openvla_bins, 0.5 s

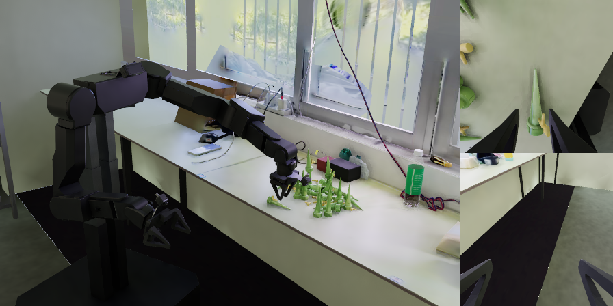R -161 259 1568, 80 49 -34, -53 31 -79, 99. L 192 155 1854, -3 93 38, -64 27 -72, 34. Base. Camera 829, 0 -94 -34

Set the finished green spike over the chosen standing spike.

128 128 128 128 128 128 253 124 144 134 129 126 130 86 128 128 128
